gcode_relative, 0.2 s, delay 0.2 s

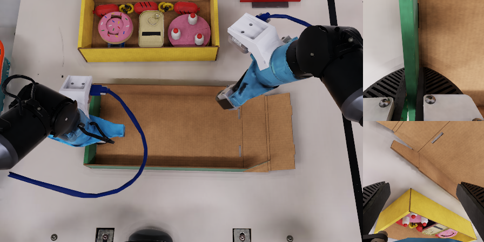R 376 -148 242, 24 28 -93, -69 72 4, 95. L 268 167 169, 5 1 -100, -2 -100 -1, 10. Camera 122 -29 834, 27 1 -96, 0 -100 -1

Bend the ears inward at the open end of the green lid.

T1 G91 G1 X-0.3 Y-1.5 Z-5.7 A-0.3 B0.1 C-1.1 S95.6
T2 G91 G1 X0.0 Y0.0 Z0.0 A0.0 B0.0 C0.0 S0.0
